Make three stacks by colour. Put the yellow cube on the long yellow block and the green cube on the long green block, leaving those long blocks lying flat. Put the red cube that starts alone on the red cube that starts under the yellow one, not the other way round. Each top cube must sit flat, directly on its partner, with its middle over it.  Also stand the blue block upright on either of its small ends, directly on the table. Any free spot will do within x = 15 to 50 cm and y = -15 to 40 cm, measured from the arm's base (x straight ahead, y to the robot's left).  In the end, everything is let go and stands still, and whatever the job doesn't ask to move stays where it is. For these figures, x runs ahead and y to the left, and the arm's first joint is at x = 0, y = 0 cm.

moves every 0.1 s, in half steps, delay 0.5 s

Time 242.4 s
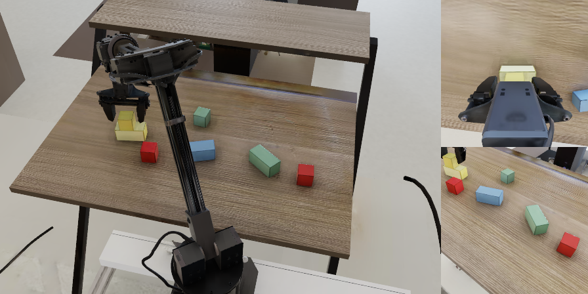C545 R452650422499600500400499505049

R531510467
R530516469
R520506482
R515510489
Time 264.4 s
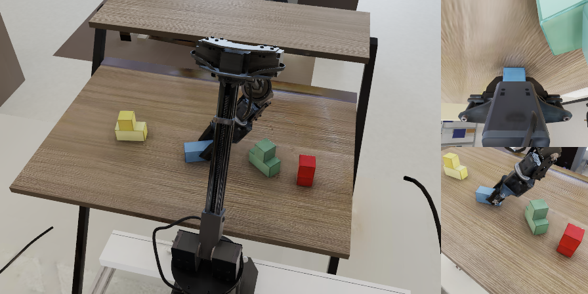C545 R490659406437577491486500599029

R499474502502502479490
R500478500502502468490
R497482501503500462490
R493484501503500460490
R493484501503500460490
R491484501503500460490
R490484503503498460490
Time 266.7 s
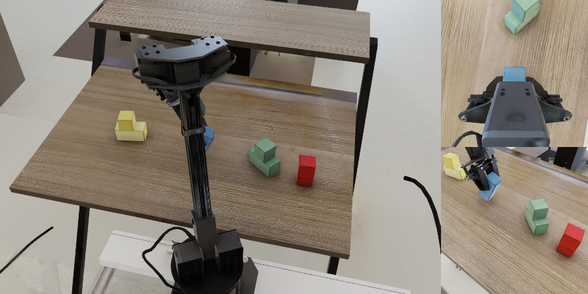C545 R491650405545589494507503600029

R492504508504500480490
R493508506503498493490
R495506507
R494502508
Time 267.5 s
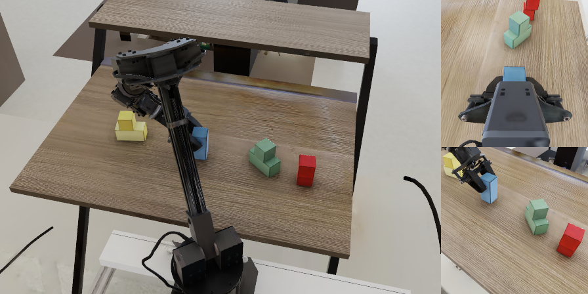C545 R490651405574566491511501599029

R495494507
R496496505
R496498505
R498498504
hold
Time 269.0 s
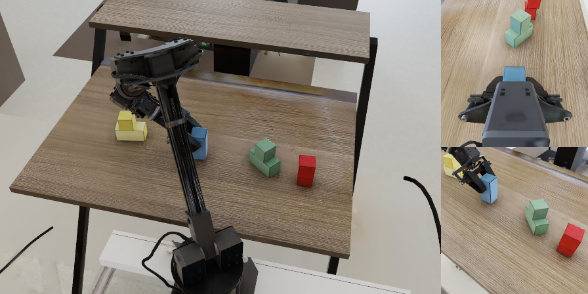C545 R489652406575565492511499599032

R480428502
R483434499
R489450495
R493464495
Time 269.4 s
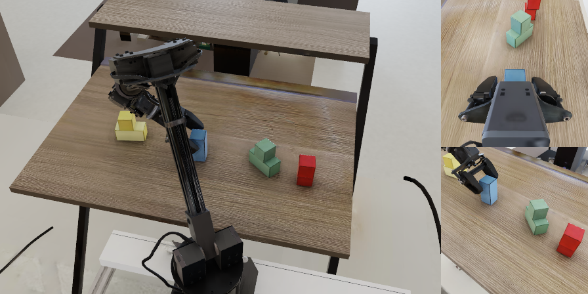C545 R488650406576564492511499599049

R495482496
R497492497
R498496495
R498496495
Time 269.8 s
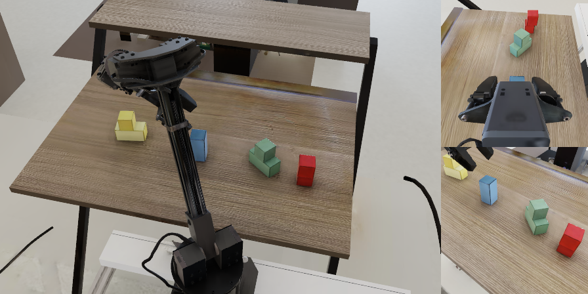C545 R486637408577564493511498599049

R498496495
R498496495
hold
hold
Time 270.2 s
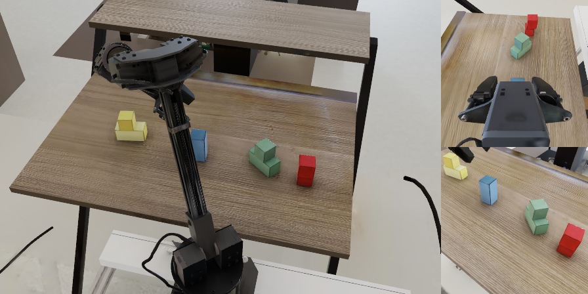C545 R485634408577564494511497599049

hold
hold
hold
hold
hold
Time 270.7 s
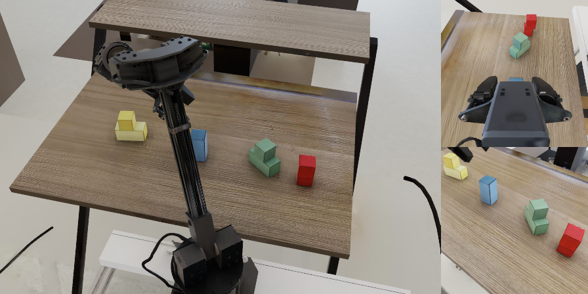C545 R485634407576565493511498599049

hold
hold
hold
hold
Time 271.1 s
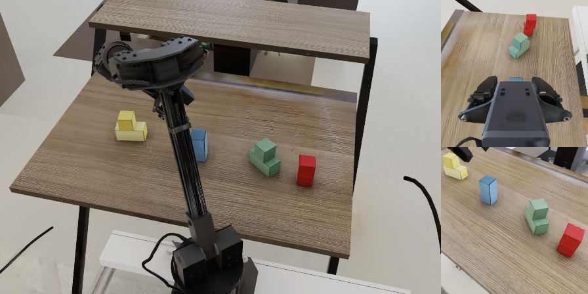C545 R485634407576565493511499599049

hold
hold
hold
hold
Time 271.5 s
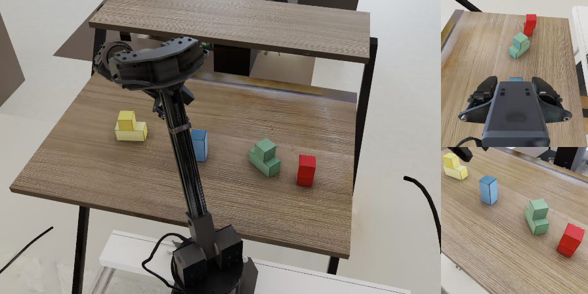C545 R485633407576565493511499599049

done
